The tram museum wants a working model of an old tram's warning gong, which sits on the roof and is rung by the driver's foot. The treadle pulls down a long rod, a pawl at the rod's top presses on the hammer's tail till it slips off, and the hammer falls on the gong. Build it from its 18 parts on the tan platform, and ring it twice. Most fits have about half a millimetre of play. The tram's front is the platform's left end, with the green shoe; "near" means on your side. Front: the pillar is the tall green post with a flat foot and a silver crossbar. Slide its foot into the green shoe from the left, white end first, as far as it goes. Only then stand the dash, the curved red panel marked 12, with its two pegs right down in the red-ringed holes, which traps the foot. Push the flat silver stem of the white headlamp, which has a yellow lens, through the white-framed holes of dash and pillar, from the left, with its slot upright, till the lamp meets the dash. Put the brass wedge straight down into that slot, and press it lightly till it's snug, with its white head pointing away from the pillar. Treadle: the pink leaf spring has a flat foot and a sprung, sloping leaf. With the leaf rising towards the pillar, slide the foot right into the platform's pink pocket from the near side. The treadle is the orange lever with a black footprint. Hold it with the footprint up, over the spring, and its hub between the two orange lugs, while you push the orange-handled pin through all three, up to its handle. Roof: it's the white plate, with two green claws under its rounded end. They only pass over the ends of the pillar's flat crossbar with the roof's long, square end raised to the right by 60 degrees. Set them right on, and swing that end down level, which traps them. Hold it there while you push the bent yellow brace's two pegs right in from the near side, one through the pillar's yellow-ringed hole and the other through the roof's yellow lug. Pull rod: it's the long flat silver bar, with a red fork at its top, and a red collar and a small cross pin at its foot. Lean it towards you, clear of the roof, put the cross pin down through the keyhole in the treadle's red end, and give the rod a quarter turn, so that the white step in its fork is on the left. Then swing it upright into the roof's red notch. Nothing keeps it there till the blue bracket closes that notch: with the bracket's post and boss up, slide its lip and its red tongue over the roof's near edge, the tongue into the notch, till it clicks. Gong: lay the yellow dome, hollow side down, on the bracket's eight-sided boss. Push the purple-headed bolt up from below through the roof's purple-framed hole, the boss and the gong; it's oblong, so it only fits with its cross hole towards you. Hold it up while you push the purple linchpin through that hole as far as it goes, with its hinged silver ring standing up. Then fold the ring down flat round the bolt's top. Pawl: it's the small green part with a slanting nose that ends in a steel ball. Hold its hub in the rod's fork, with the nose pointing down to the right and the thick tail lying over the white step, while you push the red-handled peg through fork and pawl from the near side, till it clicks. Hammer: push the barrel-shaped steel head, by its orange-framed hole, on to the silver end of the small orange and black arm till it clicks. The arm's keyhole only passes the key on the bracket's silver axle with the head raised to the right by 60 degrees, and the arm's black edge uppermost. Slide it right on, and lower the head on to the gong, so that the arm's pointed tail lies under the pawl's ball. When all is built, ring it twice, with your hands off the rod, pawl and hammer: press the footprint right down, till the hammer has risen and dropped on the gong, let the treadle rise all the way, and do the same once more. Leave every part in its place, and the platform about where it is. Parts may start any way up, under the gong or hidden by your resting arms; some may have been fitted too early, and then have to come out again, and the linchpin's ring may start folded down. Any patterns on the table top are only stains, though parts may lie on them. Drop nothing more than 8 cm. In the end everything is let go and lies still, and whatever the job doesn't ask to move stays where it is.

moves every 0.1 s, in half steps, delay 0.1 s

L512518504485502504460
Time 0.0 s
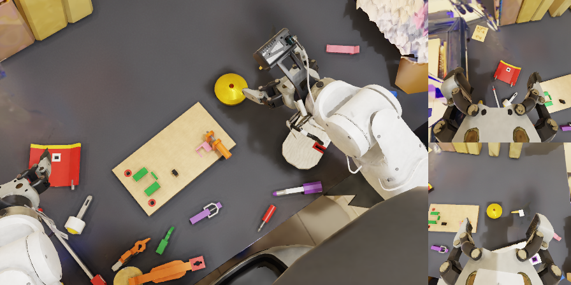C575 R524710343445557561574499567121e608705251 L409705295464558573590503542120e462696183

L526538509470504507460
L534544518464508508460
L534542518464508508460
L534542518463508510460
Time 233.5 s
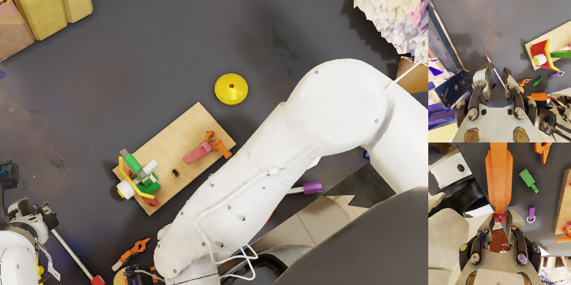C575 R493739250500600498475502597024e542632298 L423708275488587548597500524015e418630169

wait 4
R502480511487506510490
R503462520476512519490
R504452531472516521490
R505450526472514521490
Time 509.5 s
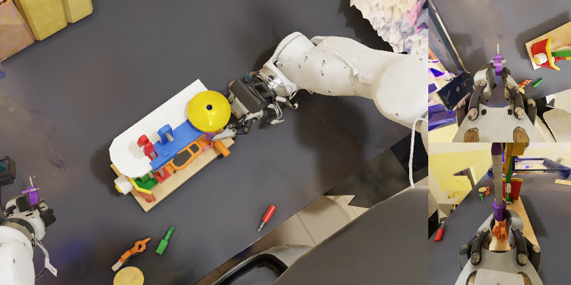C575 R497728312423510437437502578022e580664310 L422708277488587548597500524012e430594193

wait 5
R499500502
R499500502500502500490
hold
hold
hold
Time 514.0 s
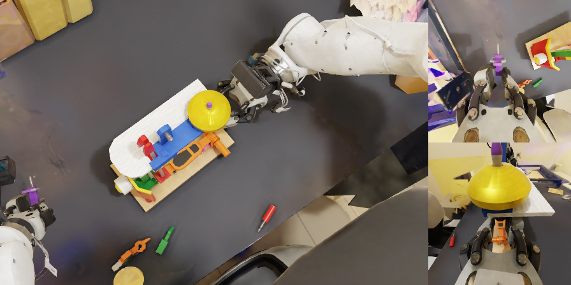C575 R497711313422510438438502578022e590649316 L422708277488587548597500524012e430593193

hold
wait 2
L528490496500498500490
L554480491498494499490
L574472491497496498490
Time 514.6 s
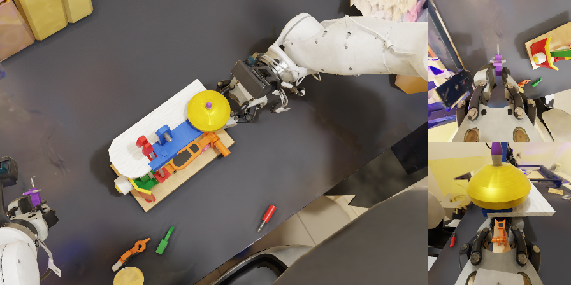C575 R497710313422510438438502578022e590648316 L426707275487587547596500527012e431592193

L548478496
L549480494498498499490
L557476490497494500490
L574470491498496499490
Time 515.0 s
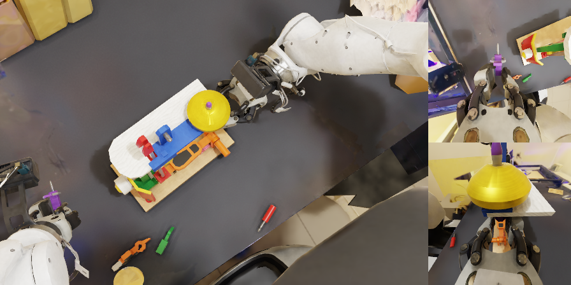C575 R497710313422510438438502578022e590648316 L437702273485588544595500531012e433589192

L550480497
L548482496498498499490
L559476491496494499490
L575470493496496499490
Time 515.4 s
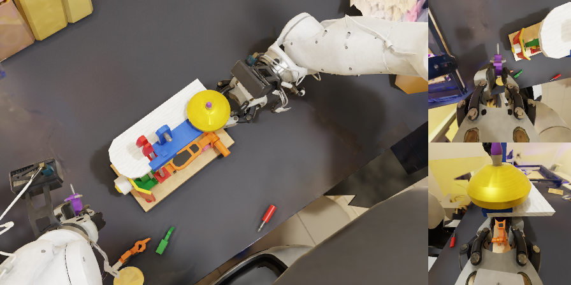C575 R497710313422510438438502578022e590648316 L447698271484590542594500535012e435586192

L548480499
L548482503500500500490
L559480501498494499490
L576476505497496498490
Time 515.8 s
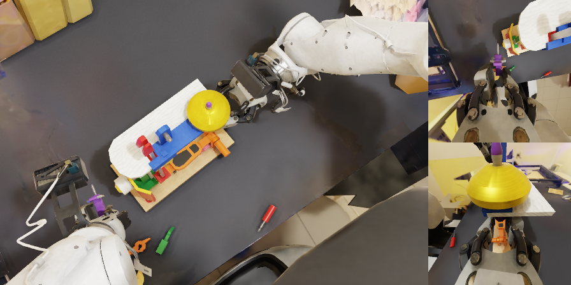C575 R497710313422510438438502578022e590648316 L458694271483590540592500539012e438584195

L548486503
L547488510497498500490
L558486513496492499490e549472544
L573480522497494498490e566464552
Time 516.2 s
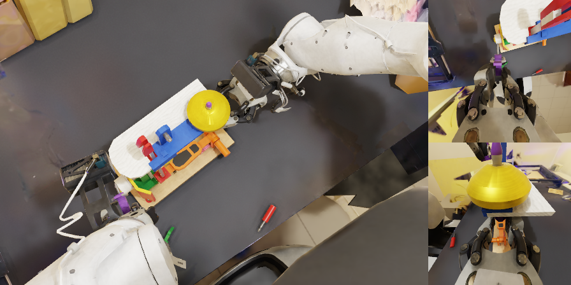C575 R497710313422510438438502578022e590648316 L470691272484592536590499543012e442582200

L540484517
L542484521499498502490
L555484524497492500490e563476539
L572482531497494500490e580472543
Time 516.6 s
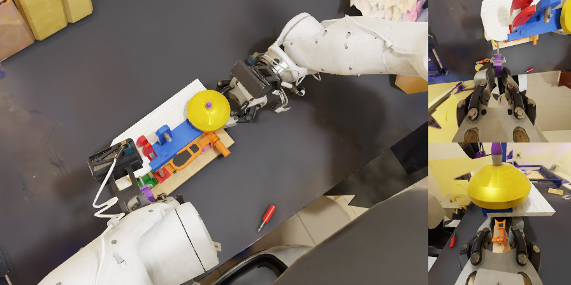C575 R497710313422510438438502578022e590648316 L480688275483593532588500548012e452578208

L539486522
L537490530500496500490
L547492538496492499490e569490534
L562492547496494499490e588488539
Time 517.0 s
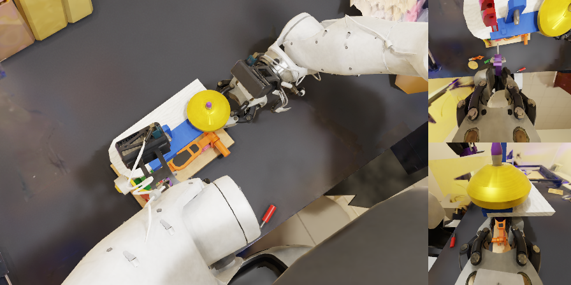C575 R497710313422510438438502578022e590648316 L490687281482594529586501551012e464576215

L552492554497492500490
L550494557498492499490
L548498553497492498490e564512535
L534500535e559504521
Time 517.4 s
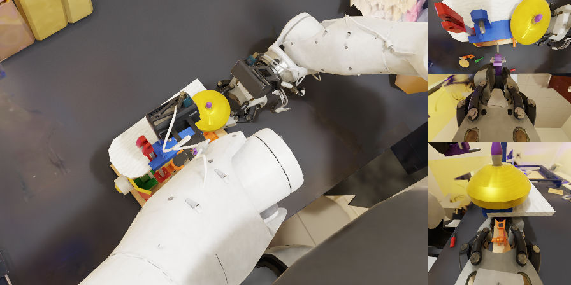C575 R497710313422510438438502578022e590648316 L501686291482595525583501556012e477576222

L522498534499496502490
L522498531
L524500528498496499490
L522500521
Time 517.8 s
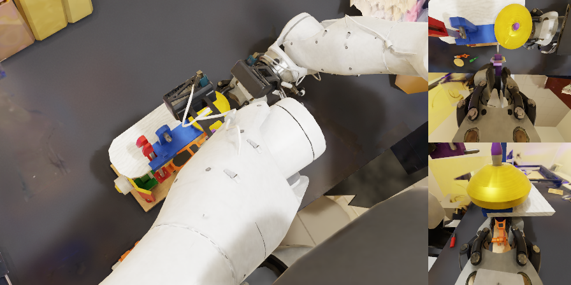C575 R497710313422510438438502578022e590648316 L505685297480595523581502558012e485578226

L517502518498498499490e531506508
L515502514e532504507
L506498515500498503490
L508498513499496502490
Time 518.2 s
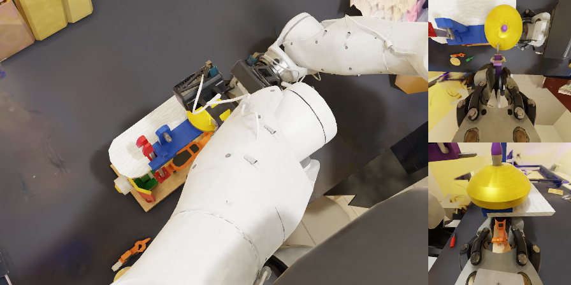C575 R497710313422510438438502578022e590648316 L508685300480595522580502559012e489580228

L509500512
L510502510
L505502506
L503502502
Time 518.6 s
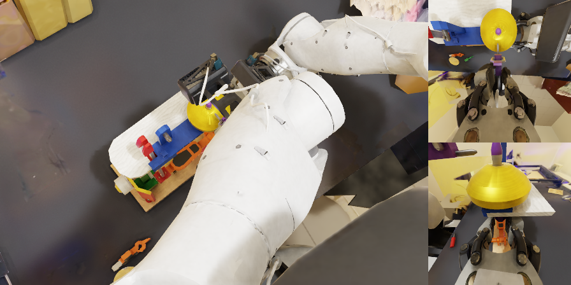C575 R497710313422510438438502578022e590648316 L510685302480596522580503560012e491581229

hold
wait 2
L498506503
L494508508497498500490
L492508511
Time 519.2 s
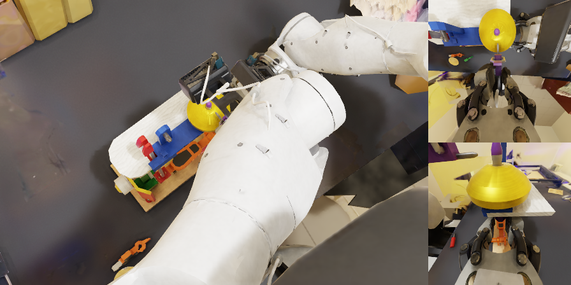C575 R497710313422510438438502578022e590648316 L509686302480596521579504561012e491582230

L494504508
L496502502
hold
hold
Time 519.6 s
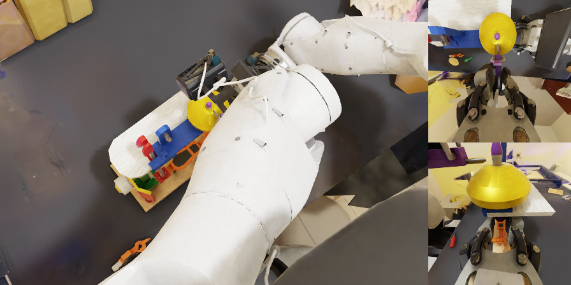C575 R497710313422510438438502578022e590648316 L509686303480596520579504561012e491583231

L496502505500500500506
L493502510
L494500508
L495500506
L494500508
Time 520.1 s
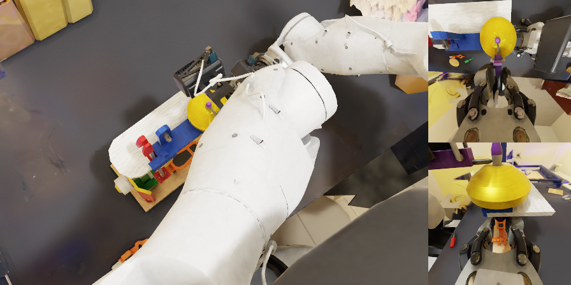C575 R497710313422510438438502578022e590648316 L507687305480596520579504561012e490584232

L492500511
L490500513
L490500513
L492500511
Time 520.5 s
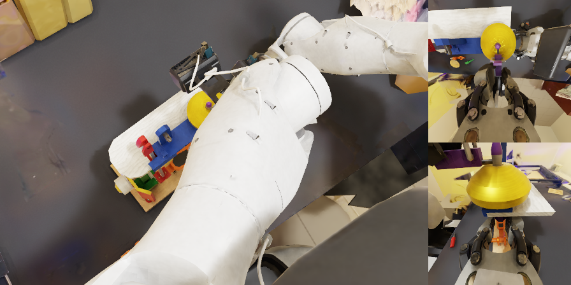C575 R497710313422510438438502578022e590648316 L506687307480596520579504561012e490585232

L492500511
L492500511
L494500508
L496500505
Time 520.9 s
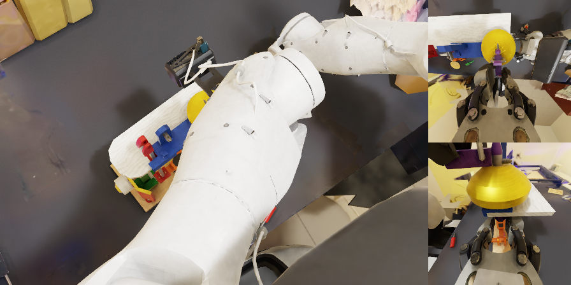C575 R497710313422510438438502579022e590648316 L505687308480596520579504561012e490585233

L500500500
hold
hold
hold
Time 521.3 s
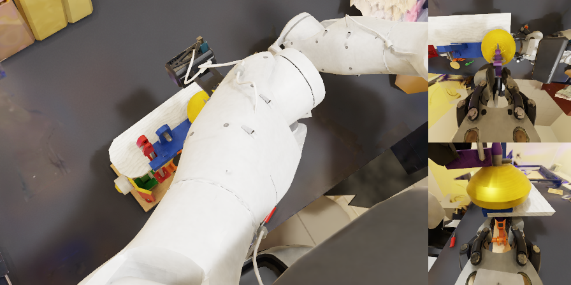C575 R497710313422510438438502579022e590648316 L505687308480596520579504561012e490585233

hold
L500500500500500500514
L500500500498500499514
L500500500498500499510
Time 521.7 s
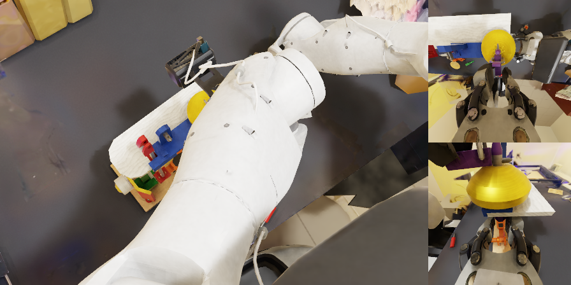C575 R497710313422510438438502578022e590648316 L505687308480596520579504561023e490585233

hold
hold
hold
hold
L502482497
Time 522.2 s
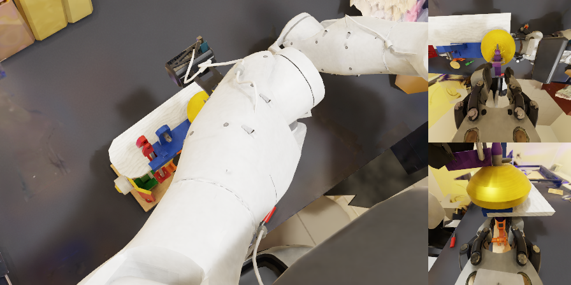C575 R497710313422510438438502578022e590648316 L505687308480596520579504561025e490585233

L508466493
L507472498
L504490498
L502492497497516500475
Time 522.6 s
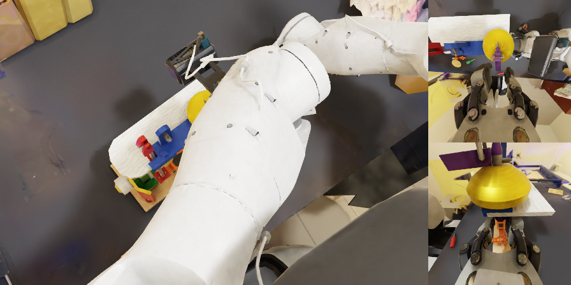C575 R497710313422510438438502578022e590648316 L505683308480596519579504561025e490583231

L503488500493532500475
L503486500491538498486
L500488500493536500500
L499490502493536500500
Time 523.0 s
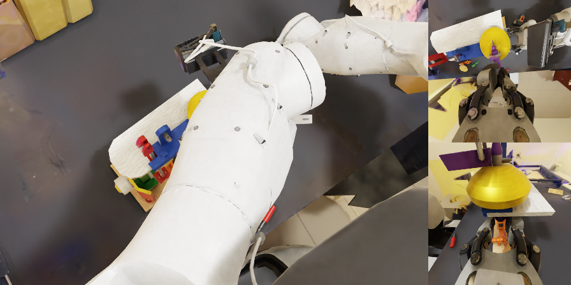C575 R497710313422510438438502578022e590648316 L506681307485597519592507538000e488583231

L499494502492538501500e475506504
L498496503492536501500e467510508
L507500500491536496500
L506500499492538497500
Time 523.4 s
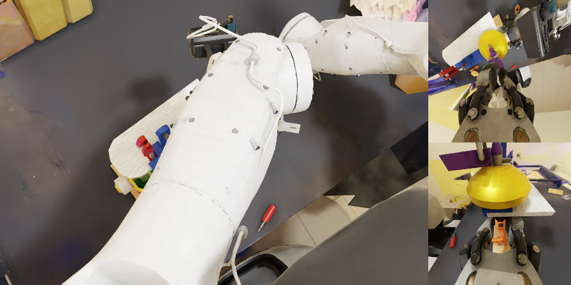C575 R497710313422510438438502578022e590648316 L506680308489598516599509511000e485584231

L500498500493536500500
L500500500490536500500e474516511
L499500502490538500500e469522514
L507500500491538496500
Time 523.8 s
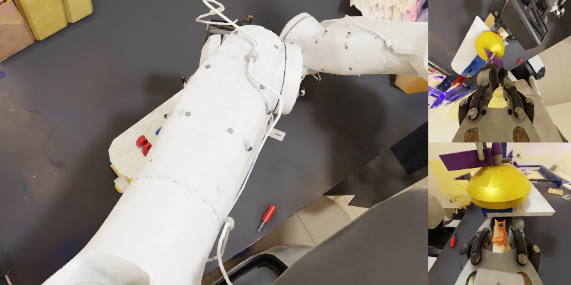C575 R497710313422510438438502578022e590648316 L505680308493599512598509482000e482586233

L506500499491536498500
L503500500493536500500
L502500501493538500500e480522513
L502500501490538500500e479526514
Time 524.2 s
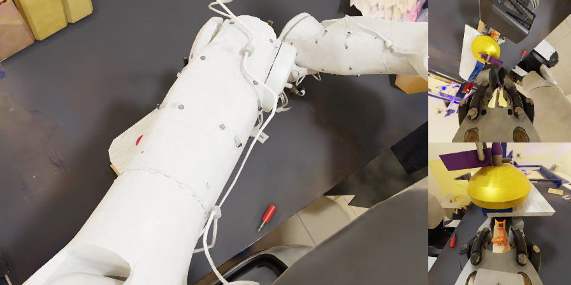C575 R497710313422510438438502578022e590648316 L505680307494600508589508455000e479589235

L507500500490536497500
L506500502491536498500
L504500501493538500500
L504500501493538500500
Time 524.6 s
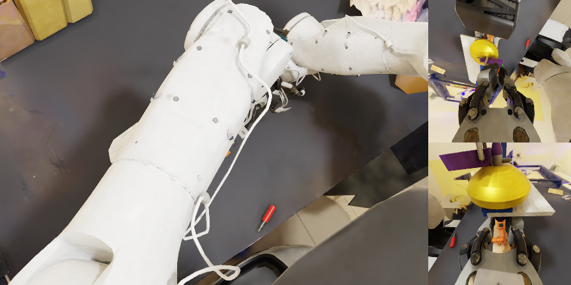C575 R497710313422510438438502578022e590648316 L505680307497600502574504432000e478593237

L503500500491538498500
L497500510494522498500e495524514
L490500520
L488502523
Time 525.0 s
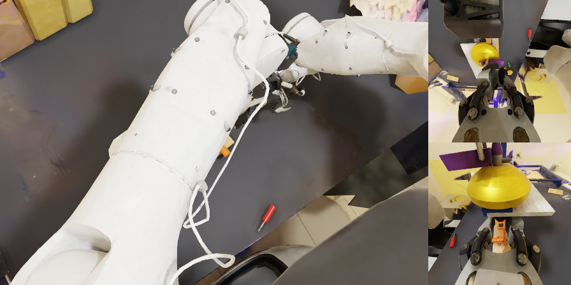C575 R497710313422510438438502578022e590648316 L504680309497600498562501421000e478597239

L485500524
L482502524
L482502524
L483502522
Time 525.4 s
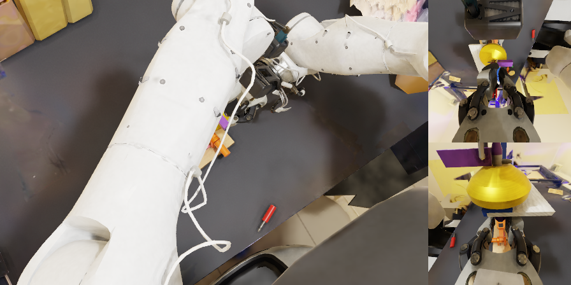C575 R497710313422510438438502578022e590648316 L501680314497600499561500421000e478601242

L484500521
L489500514
L493506510
L494508508
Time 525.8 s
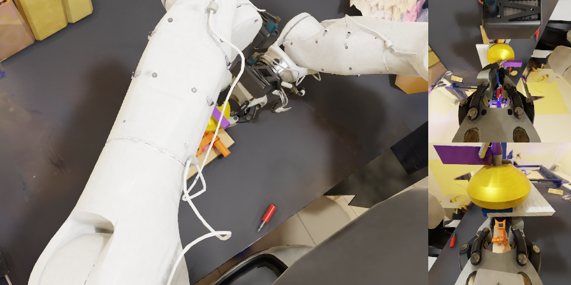C575 R497710313422510438438502578022e590648316 L498680317498600499562501421000e479604243

L494508508
L494510508
L495512506
L495514506
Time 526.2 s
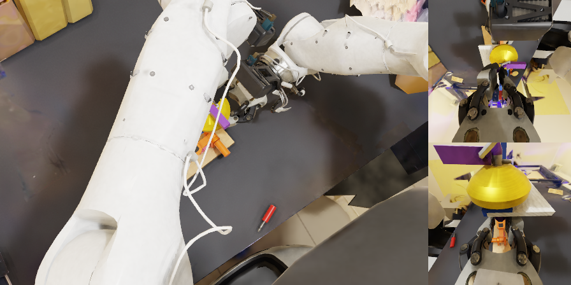C575 R497710313422510438438502578022e590648316 L497682319498600499562500421000e479607244

L498508503
hold
hold
hold
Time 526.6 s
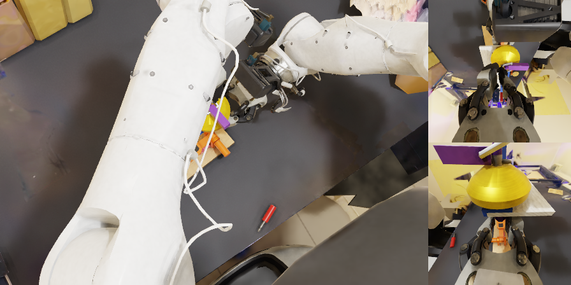C575 R497710313422510438438502578022e590648316 L496683319497600499562500421000e480608245

L500504500
L500510500
L500512500
L501512498
L501512498
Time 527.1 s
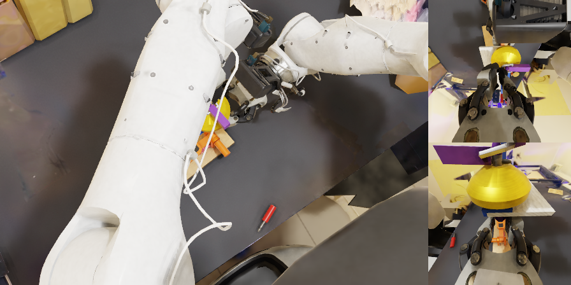C575 R497710313422510438438502578022e590648316 L496685319497600499561501421000e480609245

L500514500
L500510500
hold
hold
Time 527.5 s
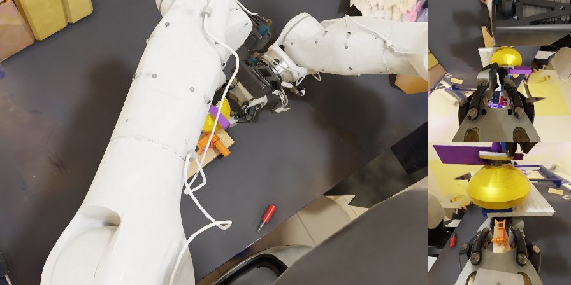C575 R497710313422510438438502578022e590648316 L496686319497600499561500421000e480609245

hold
L501480498
L503460500
L503436502
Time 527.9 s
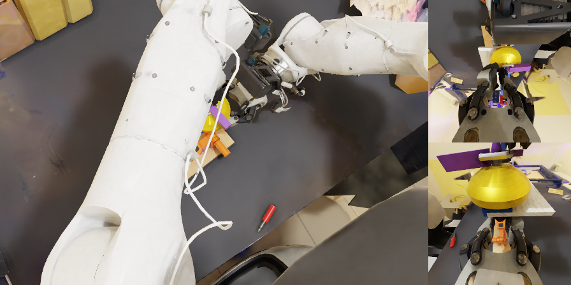C575 R497710313422510438438502578022e590648316 L496683319497600498561500421000e480608245

L502428504
L502452504
L502482504
L503498500
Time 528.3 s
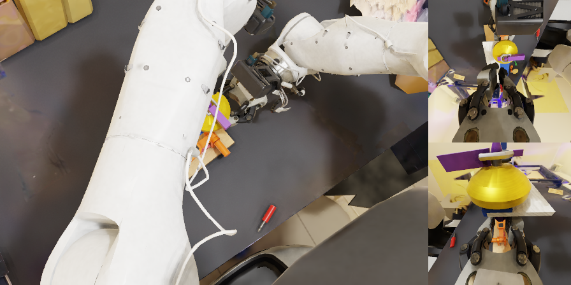C575 R497710313422510438438502578022e590648316 L496674319497600499561501421000e481606244

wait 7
R500504500
R500508500
R502508501501500498514
R503506500501498498514
R501504498501498498512
